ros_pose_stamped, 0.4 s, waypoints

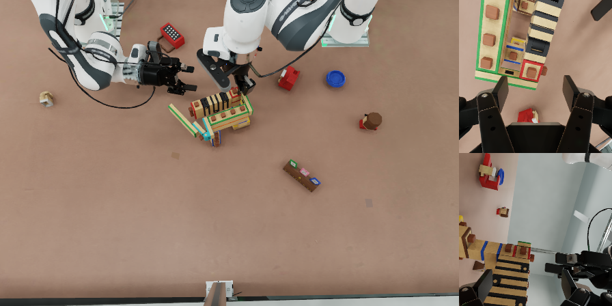R 341 -74 182, 18 98 6, -18 -3 98, 84. L 395 48 246, -7 -5 -100, -81 -59 9, 66. Camera 885 16 1050, -32 2 -95, 1 100 2
right_pose: {position: {x: 0.3409, y: -0.0743, z: 0.1821}, orientation: {x: 0.004, y: 0.686, z: 0.717, w: 0.127}}
right_gripper: {position: 0.0836}
left_pose: {position: {x: 0.3951, y: 0.0483, z: 0.2458}, orientation: {x: 0.890, y: -0.453, z: -0.019, w: 0.039}}
left_gripper: {position: 0.0659}

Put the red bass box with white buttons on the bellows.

right_pose: {position: {x: 0.2809, y: -0.0734, z: 0.2021}, orientation: {x: -0.128, y: 0.667, z: 0.724, w: 0.119}}
right_gripper: {position: 0.0832}
left_pose: {position: {x: 0.4012, y: 0.0522, z: 0.2578}, orientation: {x: 0.944, y: -0.323, z: -0.040, w: 0.059}}
left_gripper: {position: 0.0655}
